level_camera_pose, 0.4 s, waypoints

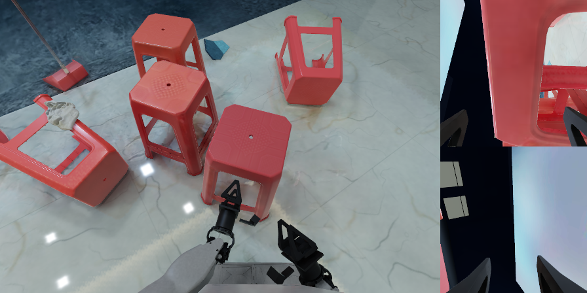R 172 605 100, -49 -50 72, 28 -87 -41, 44. L 53 737 252, 31 0 95, 0 100 0, 89. Base. Camera 1175, 0 87 50, 100 0 0
R543651275451450572528413459044 L513684313531500595500600500089 B500500500

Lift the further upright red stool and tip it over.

R542653274451451572528413459045 L513686313531500595500600500089
